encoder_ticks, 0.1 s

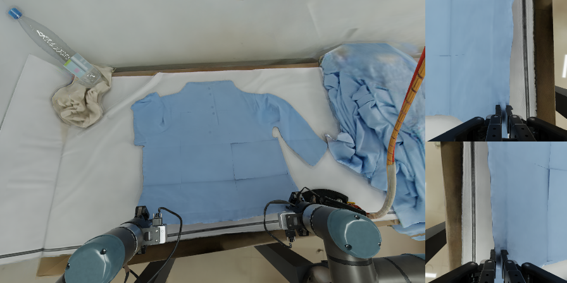R joints 89 -114 141 -121 -95 90, 294 -234 123, 6 -8 -99, 100 -2 6, 10. L joints 46 -117 142 -118 -87 -133, 299 251 124, 7 0 -100, -100 2 -7, 9. Camera 367 65 782, 28 -8 -96, -10 -99 5
3061,751,3655,675,969,3075,10,2569,721,3666,703,1054,534,9

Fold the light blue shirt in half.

3125,801,3543,707,913,3141,0,2635,742,3569,746,1076,602,0
